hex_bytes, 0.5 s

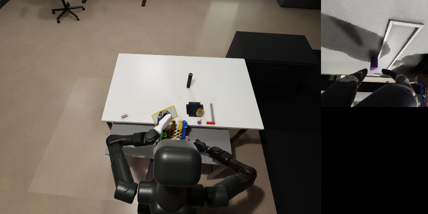R 292 1327 490, 0 77 64, -100 2 -2, 26, tips -10 86 173, -11 132 186, -17 88 124, -37 96 123, -56 103 119. L 31 1018 594, -20 14 97, 97 -9 21, 28, tips -10 95 165, -12 149 169, 6 108 114, 22 106 114, 43 109 112. Camera 1281, 1 85 53, 100 -1 0

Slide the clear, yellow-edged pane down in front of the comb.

800800800800800800B15800800800800800800800800800800800800800800800682A3465C550959A20FFF800800800800800800800800800800800800800800800
